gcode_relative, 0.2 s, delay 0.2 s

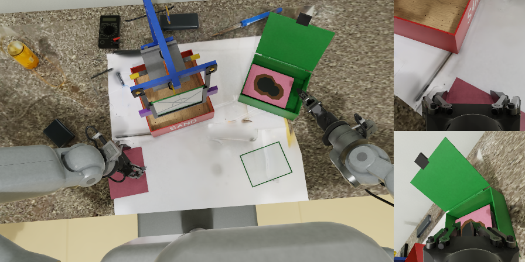R 453 -334 128, 82 25 -51, -28 -61 -74, 21. L 311 181 8, 22 -31 -92, -82 -58 0, 84. Camera 129 1 1044, 24 -2 -97, -7 -100 0

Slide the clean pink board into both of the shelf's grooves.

T1 G91 G1 X0.0 Y0.0 Z0.0 A0.0 B0.0 C0.0 S21.7
T2 G91 G1 X-17.2 Y6.0 Z0.0 A-0.3 B-0.1 C-3.4 S82.5
